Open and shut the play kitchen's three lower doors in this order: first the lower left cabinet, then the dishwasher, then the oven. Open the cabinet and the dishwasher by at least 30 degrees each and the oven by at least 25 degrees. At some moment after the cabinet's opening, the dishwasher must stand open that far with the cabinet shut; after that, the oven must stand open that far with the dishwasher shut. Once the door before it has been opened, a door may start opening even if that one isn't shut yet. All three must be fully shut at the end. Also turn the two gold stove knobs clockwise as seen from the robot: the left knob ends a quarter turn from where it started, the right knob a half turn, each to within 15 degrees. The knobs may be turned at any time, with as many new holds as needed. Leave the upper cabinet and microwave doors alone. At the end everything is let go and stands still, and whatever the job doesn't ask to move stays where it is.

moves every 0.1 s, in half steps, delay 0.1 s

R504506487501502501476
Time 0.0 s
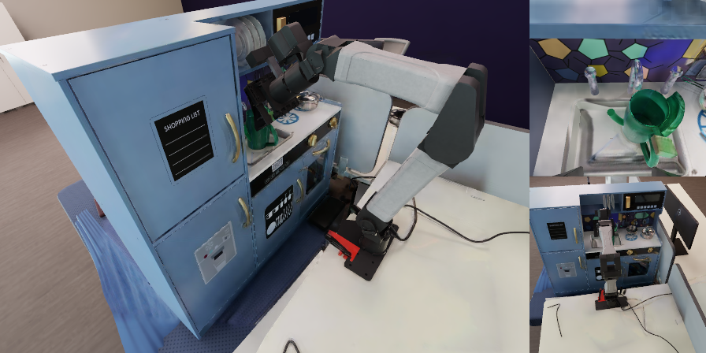C541 R497588405440563550564500576073

R507510474501504501476
R517528445504506504487
R524546417506508505508
R526564397508508510500
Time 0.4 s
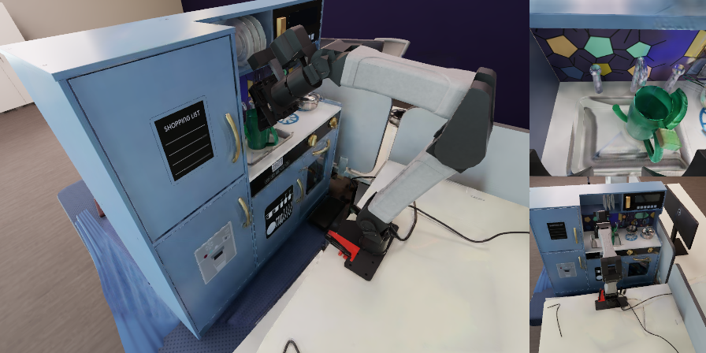C541 R498589400439560552564499577051

R523570397508508515500
R507576403509504517500
R493580413508500518500
R475586421509498517500
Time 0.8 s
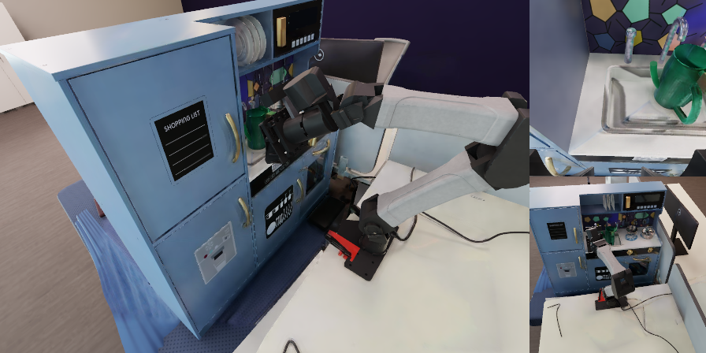C541 R501600380433554550559500580050

R465590425509498517500
R457590428511498518500
R454588431511500521500
R453580444511504524500
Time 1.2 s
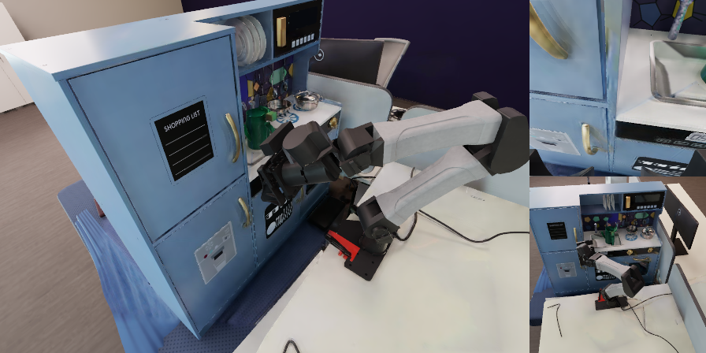C541 R496616364426549545551498586050

R455570454510508528500
R458542484509514529494
R458518505506516529494
R461496519503516527500
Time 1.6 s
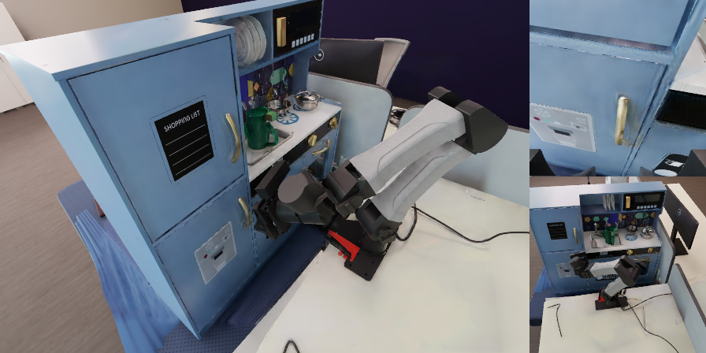C541 R491630356422542546549495587044

R467490521502512521500
R483496519502508513500
R497504516503506503500
R505512513
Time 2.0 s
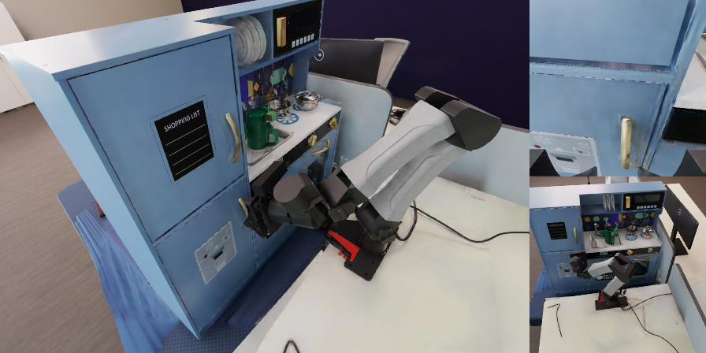C541 R485627357420533550553502585043

R509516511504504496500
R509516511504504496500
R510518509504502496500
R510518509503502494500
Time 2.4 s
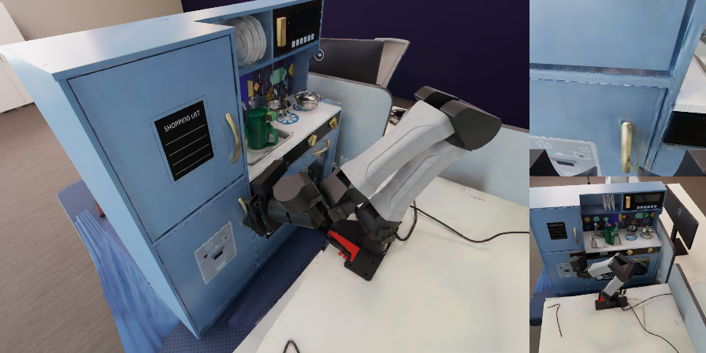C541 R484627357420532550554502584043

R509514508503502494500
R504506504
R503504500
hold
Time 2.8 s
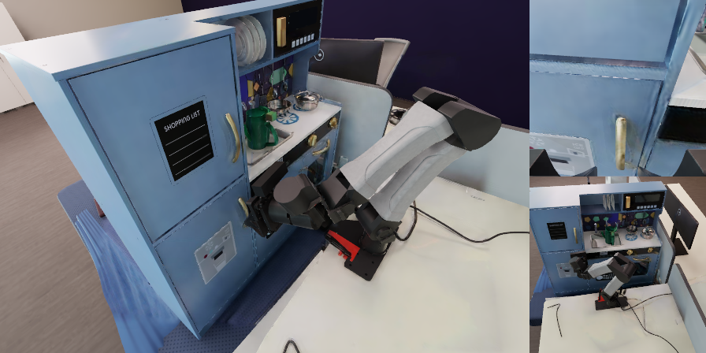C541 R485629358421533551554500584043

hold
hold
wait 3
R495508506
R484510512
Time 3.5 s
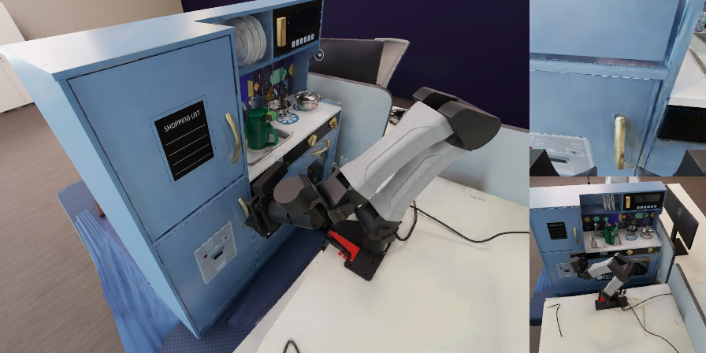C541 R486629359421533552555499584043

R475514515
R467508516
R466498507498494509500
R469490502496492510500
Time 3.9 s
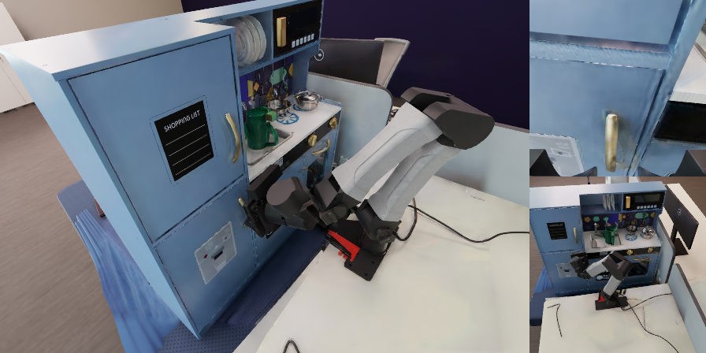C541 R485634362424536554557495582043

R474484496498492511493
R478484494496494510493
R483486492496494510500
R484488494496496507505
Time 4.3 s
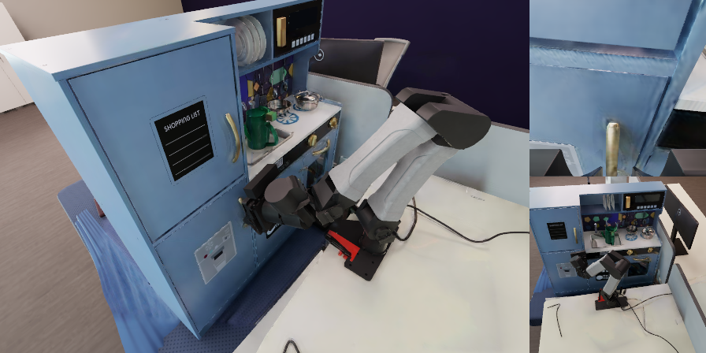C541 R483633363423535553556496583034

R486488495496496507500
R488490495497496506500
R488488495497496506500
R490490496497498506495
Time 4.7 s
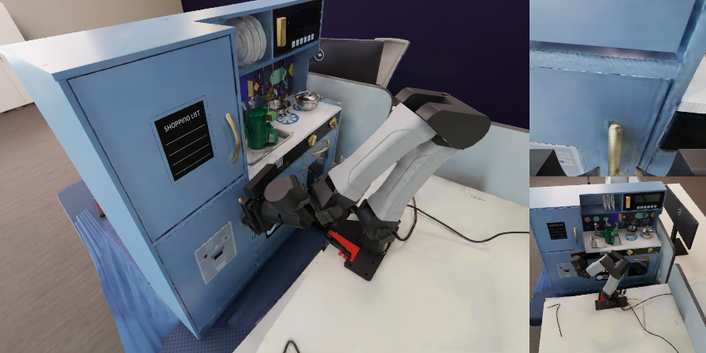C541 R482633362422535552555497583037

R493492499499498504495
R496494499
R497496500
hold
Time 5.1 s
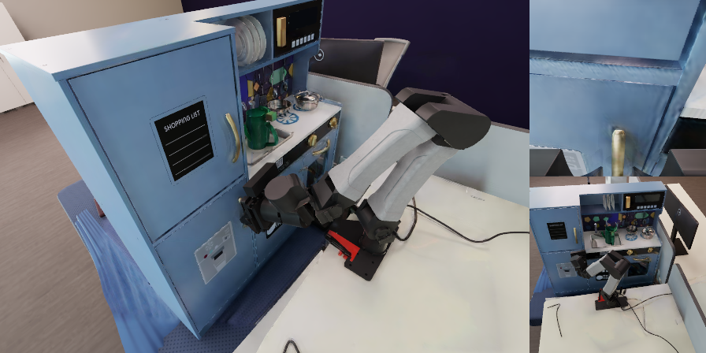C541 R481632362421534551554499584031

hold
hold
R500500500500500500495
R500500500500500500495
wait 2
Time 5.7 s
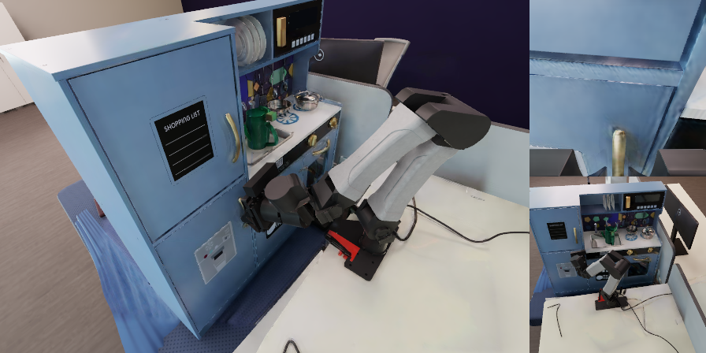C541 R481632362421534551554499584024

hold
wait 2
R500500500500500500495
R500500500500500500495
hold
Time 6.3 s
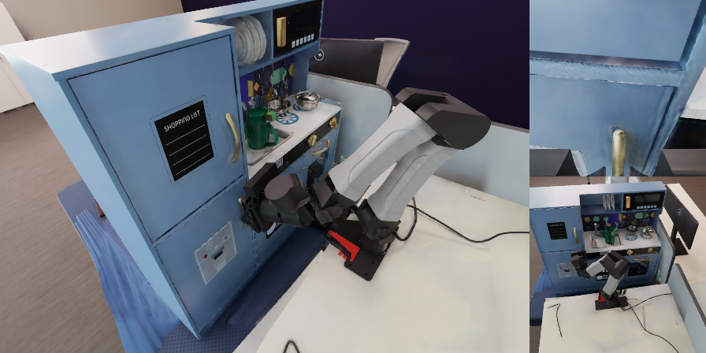C541 R481632362421534551554499584021

hold
hold
hold
hold
R500500500500500500480
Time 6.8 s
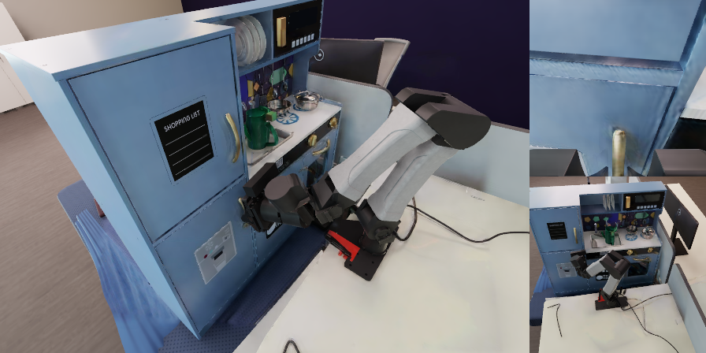C541 R481632362421534551554499584020

R500500500500500500480
R500500500500500500490
R500500500500500500491
R500500500500500500491
hold
R505500494
R514500488500502500491
R528500472
R543500458499504499491
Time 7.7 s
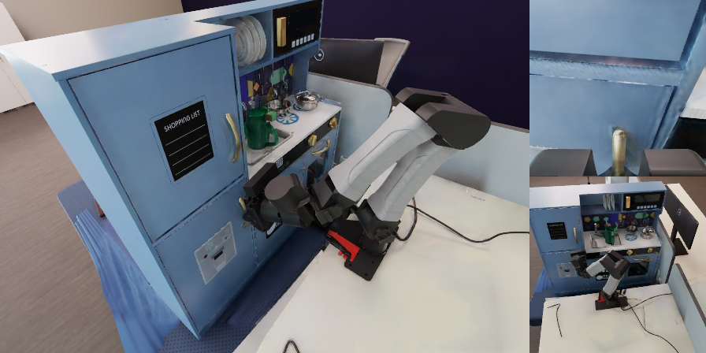C541 R481632362421534551554499584009

R554502441496504499491
R556502432496506499492
R553502427496506499491
R550500424494506497491
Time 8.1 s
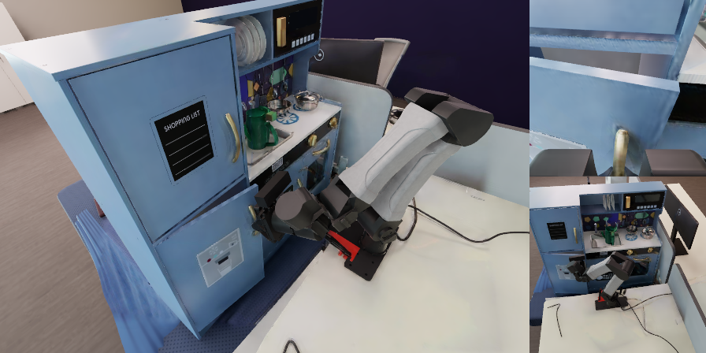C541 R488632353422534553556500583009

R542500424494506495491
R537500423493506496491
R528500431493506496491
R524500435491504498491
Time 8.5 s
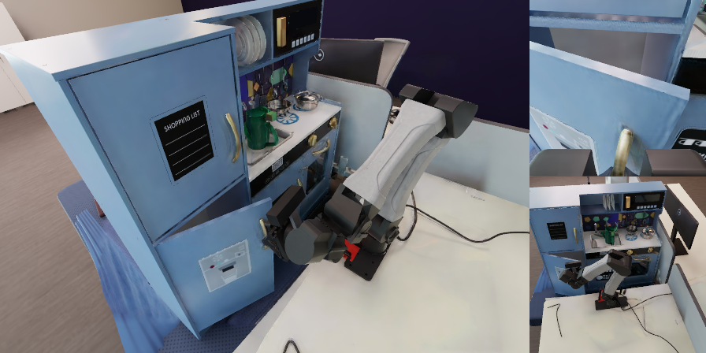C541 R495632342424535555558499582009

R516500450490502499491
R511500458490500499491
R506500473492500500491
R503502481493500499491
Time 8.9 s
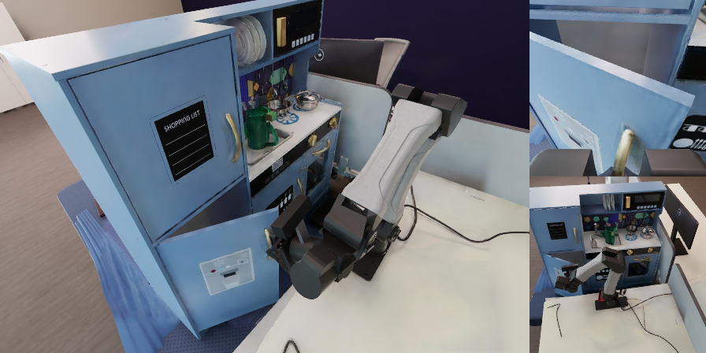C541 R497632335425537555559501581009

R502502486
R502502489
R502502489
R502502489
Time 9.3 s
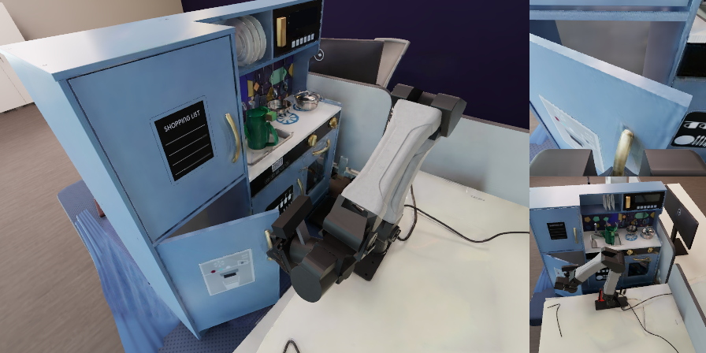C541 R497632334425537555560502580009

R501502490
R500502492
R500500494
R500502494
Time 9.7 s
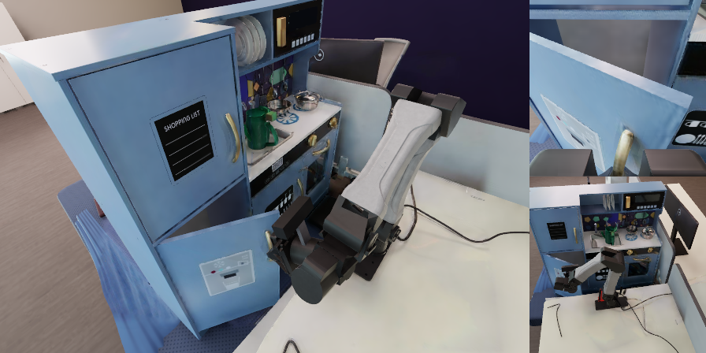C541 R497632334425538554560503580009

R500500494
hold
hold
hold
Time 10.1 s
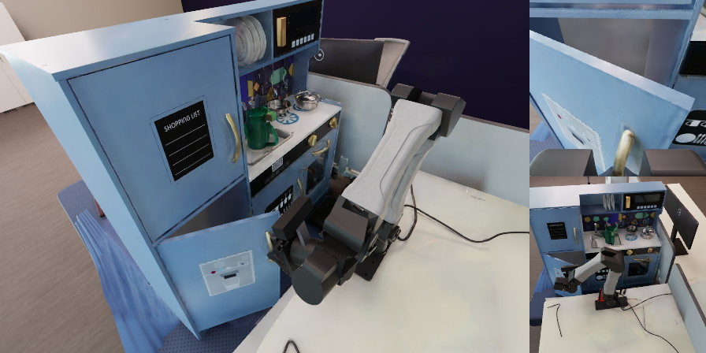C541 R497632333425538554559502581008

hold
R499500510
R502500521501498501492
R497500545
R489500568504498504492
R478500590509500505492
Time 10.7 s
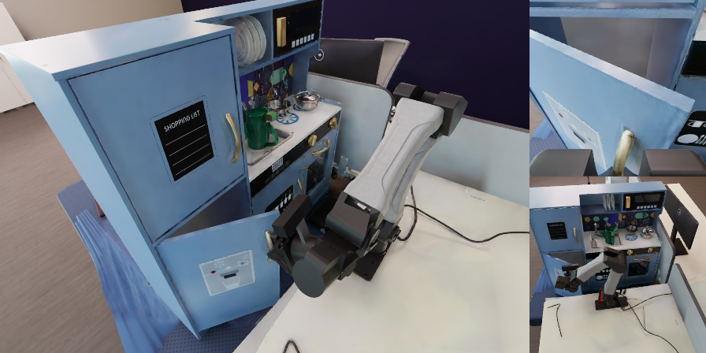C541 R497632335424540551557503582009

R467500599512500505491
R458498597512498505491
R452498592510496504491
R453498576509494505491
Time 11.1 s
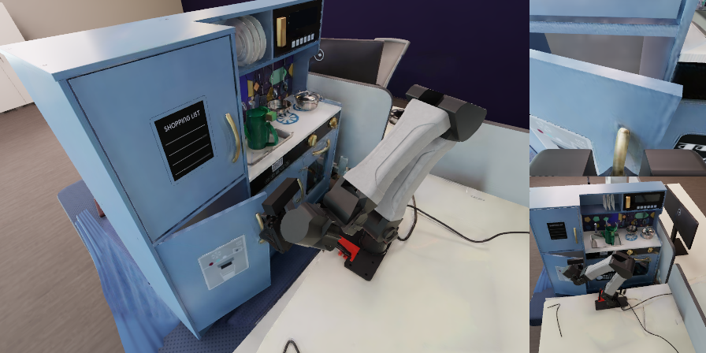C541 R491632349424537553557501582009

R454498566507494507491
R460498553506496505491
R465496541506496505492
R476498527504496504492
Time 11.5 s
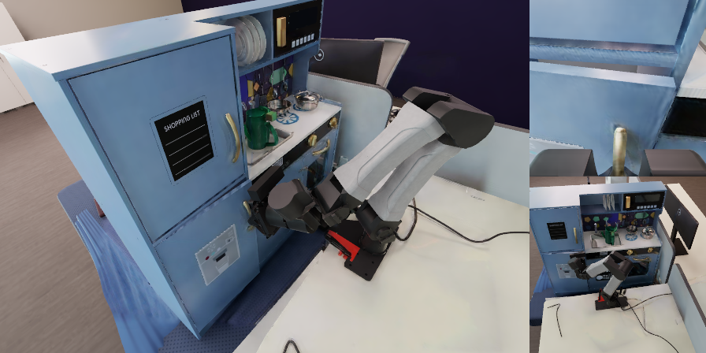C541 R484632359423536553556499583008

R483496522504496504492
R492498515
R496498510
R499498507
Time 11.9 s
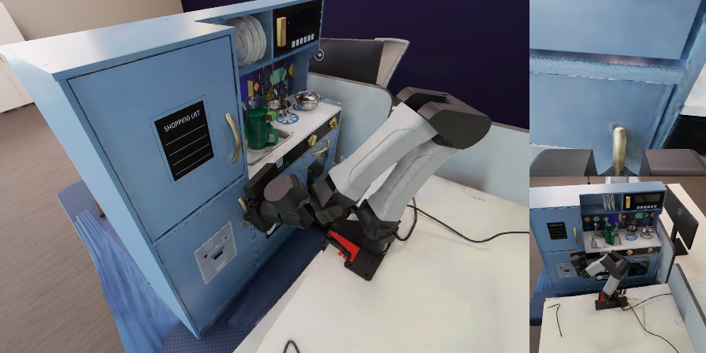C541 R482632362422534552555499584008

R499498507
R499498507
R499498507
R499498507
R499498507
R505502510501504501540
R511506515503506500540
R516506515503508500540
R525510520501512499531
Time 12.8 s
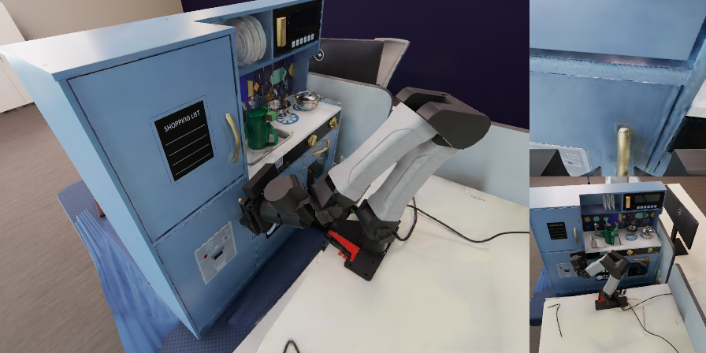C541 R481632361421534550553499585043

R533510514503514497513
R543510509503514497508
R562512494503512497500
R580516486503510497500
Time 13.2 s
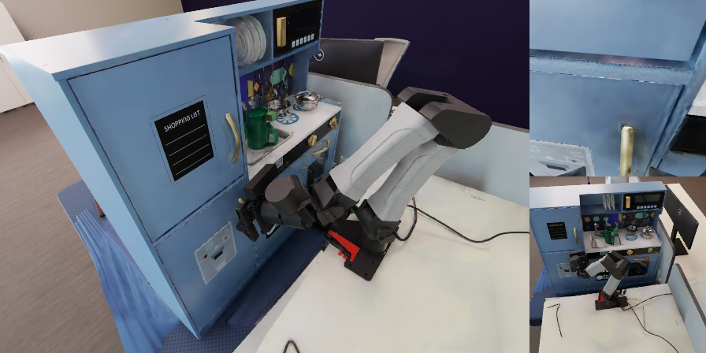C541 R481631359420534549552500585066

R589532497502508491500
R588546513502506486500
R582566553504512474500
R579582577505514467500
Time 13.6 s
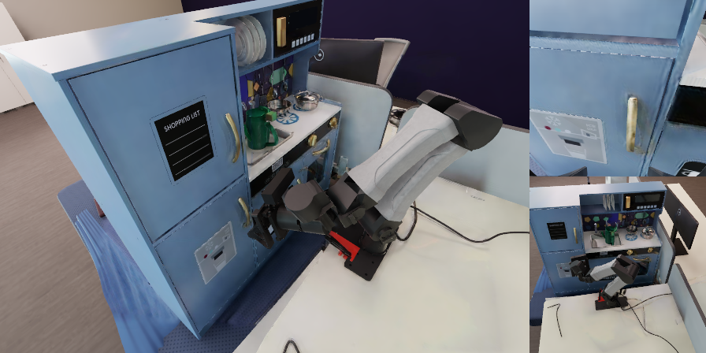C541 R490631354417534544548502588065

R579594601504518460500
R583602611501516455500
R584596606496514456500
R584590598492512461500
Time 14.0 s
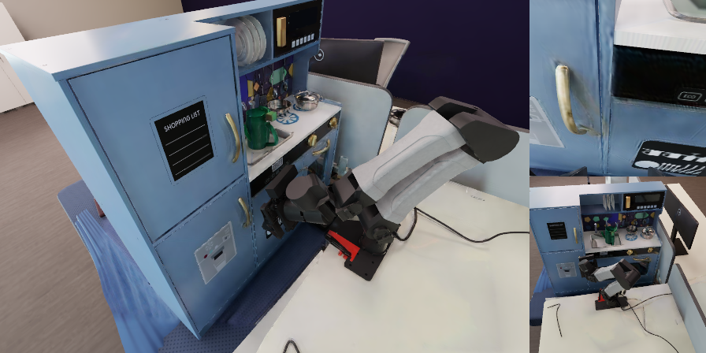C541 R499642369428546552556494582065

R586584586488510465500
R586576581487510472500
R583562575486508482500
R580554573487508488500
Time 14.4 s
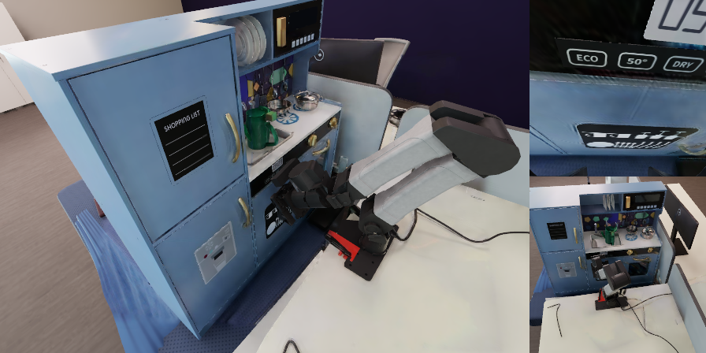C541 R511653385443561555563490577065

R578544568490506496500
R575536566492504503500
R571526562498500511500
R564518563504496517500
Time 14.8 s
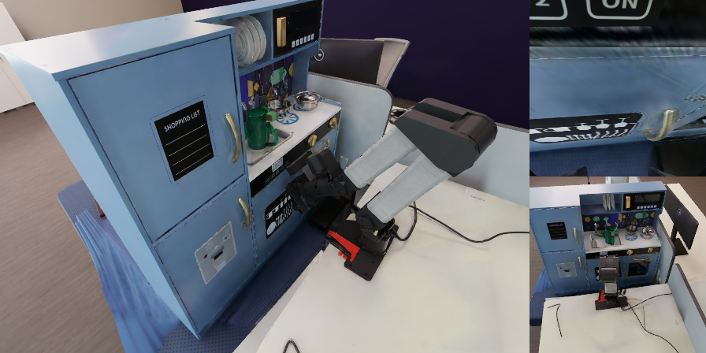C541 R524660399450566555570494571065

R544504556515484525500
R524492551524474530500
R496486537528470528478
R480482525528474526478
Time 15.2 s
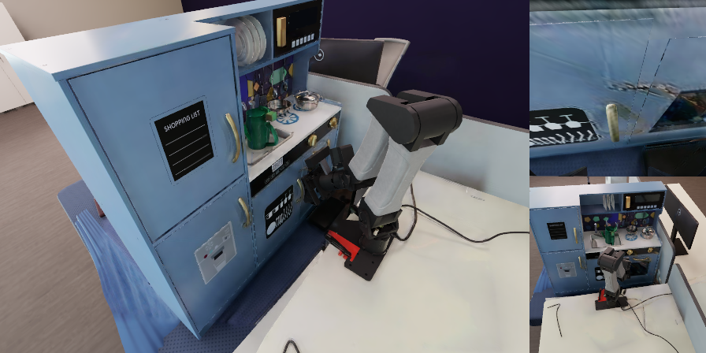C541 R533663409441559555569501572060

R475482515525482517489
R484482512519492512509
R498486509513500506500
R506494503507504501500
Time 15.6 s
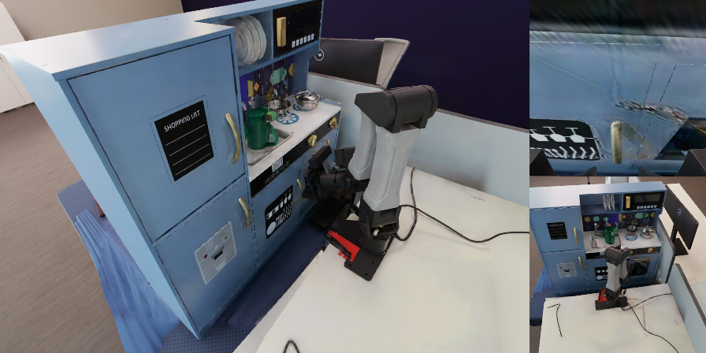C541 R528661412430547553560500580044

R511502497501506499500
R515508492497508497500
R517510491497508497500
R517510491496508496500
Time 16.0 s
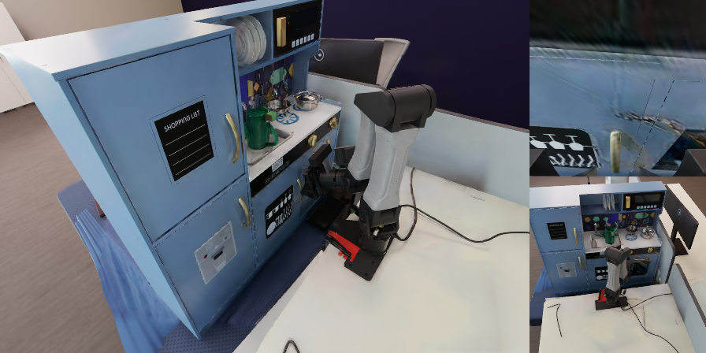C541 R527659413428544554559498581043

R514510491496508496500
R513508495497508497500
R511504499497506497500
R509502502
